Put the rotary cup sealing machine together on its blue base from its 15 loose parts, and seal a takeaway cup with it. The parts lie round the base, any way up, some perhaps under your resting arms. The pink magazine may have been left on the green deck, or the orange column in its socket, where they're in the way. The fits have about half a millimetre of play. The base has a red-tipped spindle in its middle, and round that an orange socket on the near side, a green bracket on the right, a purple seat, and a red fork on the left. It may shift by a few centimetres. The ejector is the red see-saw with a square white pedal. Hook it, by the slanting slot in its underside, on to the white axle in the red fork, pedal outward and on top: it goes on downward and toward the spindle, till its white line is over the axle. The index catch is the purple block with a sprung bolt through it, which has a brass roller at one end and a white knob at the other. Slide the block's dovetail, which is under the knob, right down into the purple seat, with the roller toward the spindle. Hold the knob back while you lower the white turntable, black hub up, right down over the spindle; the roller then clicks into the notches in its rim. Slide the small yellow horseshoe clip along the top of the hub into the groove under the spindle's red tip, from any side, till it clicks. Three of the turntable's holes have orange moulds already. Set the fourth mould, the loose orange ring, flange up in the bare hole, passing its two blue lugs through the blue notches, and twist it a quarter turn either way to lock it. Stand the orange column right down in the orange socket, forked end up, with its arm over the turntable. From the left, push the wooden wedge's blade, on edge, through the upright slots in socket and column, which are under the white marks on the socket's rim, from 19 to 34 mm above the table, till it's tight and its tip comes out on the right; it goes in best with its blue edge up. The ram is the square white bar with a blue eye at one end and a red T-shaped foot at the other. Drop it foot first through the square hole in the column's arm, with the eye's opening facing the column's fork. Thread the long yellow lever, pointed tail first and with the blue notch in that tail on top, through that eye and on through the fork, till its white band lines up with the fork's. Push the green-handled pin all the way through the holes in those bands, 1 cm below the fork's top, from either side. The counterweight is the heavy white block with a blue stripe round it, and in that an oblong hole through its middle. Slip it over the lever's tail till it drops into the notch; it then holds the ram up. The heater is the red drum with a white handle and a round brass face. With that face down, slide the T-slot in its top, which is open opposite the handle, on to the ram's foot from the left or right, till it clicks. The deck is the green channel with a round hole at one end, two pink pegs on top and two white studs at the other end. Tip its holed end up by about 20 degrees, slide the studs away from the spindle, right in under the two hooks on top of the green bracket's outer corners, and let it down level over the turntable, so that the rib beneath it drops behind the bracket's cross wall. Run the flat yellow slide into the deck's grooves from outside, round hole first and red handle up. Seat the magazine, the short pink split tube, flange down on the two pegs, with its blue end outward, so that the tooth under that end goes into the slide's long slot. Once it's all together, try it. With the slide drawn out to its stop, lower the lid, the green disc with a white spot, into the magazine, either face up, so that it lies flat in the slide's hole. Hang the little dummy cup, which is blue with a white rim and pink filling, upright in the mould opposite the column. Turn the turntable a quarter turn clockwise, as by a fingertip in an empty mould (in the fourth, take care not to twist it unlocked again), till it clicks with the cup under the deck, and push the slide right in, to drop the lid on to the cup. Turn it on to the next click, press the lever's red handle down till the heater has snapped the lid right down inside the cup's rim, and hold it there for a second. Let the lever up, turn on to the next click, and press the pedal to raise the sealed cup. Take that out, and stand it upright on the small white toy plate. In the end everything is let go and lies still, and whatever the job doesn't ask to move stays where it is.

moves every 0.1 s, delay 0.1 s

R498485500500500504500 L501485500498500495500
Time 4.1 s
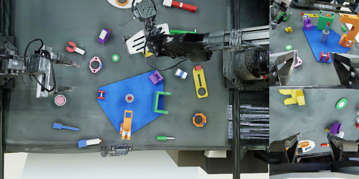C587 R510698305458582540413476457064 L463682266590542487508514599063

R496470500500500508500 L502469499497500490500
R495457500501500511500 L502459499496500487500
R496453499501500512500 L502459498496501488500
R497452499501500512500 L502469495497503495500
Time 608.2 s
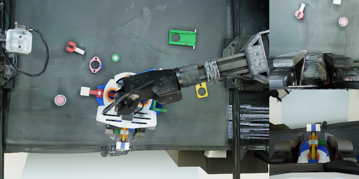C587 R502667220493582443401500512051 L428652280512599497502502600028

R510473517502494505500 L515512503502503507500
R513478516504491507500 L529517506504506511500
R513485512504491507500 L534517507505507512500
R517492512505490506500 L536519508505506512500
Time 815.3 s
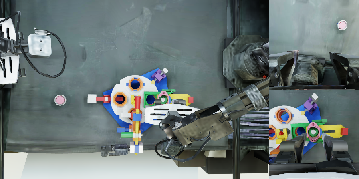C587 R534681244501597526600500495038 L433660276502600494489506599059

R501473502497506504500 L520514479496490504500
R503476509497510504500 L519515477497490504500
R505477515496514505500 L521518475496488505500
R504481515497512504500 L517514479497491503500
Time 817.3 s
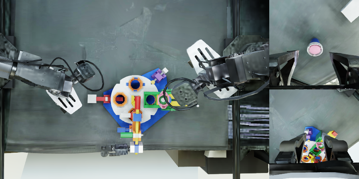C587 R553658269496599510557510419038 L448694250481597482437502578059

R522495514495522503500 L498498498
R522497513496522503500 L498498498
R522498512496521503500 L498498498
R514499508497514501500 L498498498
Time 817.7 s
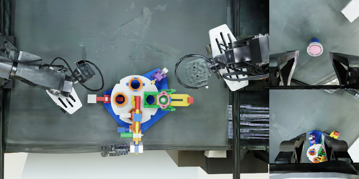C587 R561655274493600506533508406038 L448694250481597482437502578059

R512500506497512501500 L498498498
R512501506497513501500 L499498498
R513501506497513501500 L499498499
R508502504498509500500 L499498500
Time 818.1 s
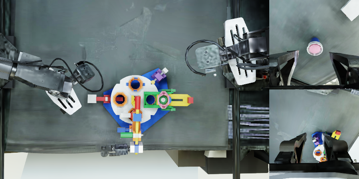C587 R566654277491600503517505402038 L447694250481597482438502578059

R507502503499507500500 L500498500
R506502503498508500500
R507501503498508500500
R507502503498508500500
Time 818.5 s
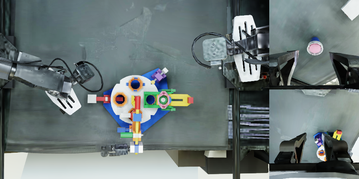C587 R569654278490599502508503400038 L447694250481597482438502578059

R507502503498508500500
R505502503499507500500
R502502502499505499500
R500502501
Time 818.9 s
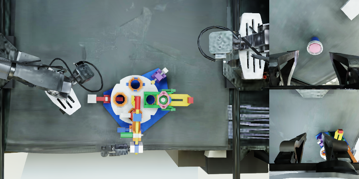C587 R572654279488599501499501400038 L447694250481597482438502578059

R499502501
R499502501
R499502501
R499503501
R499503501
R498502501
R498502501
R498502500
R498502500
R498502500
R498502500
R498502500 L499507499500499501500
R498502500 L498513498
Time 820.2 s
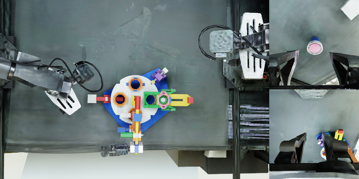C587 R572654279489599501498501400038 L447694250481597482438502578059

R498501501 L496518497
L496518497
L496516498
L497512499
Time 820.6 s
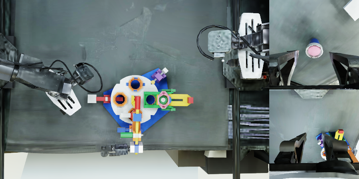C587 R572655279490599501498501400038 L446698249481597482437502578059

L497510499
L497510499
L497511498
L497512499
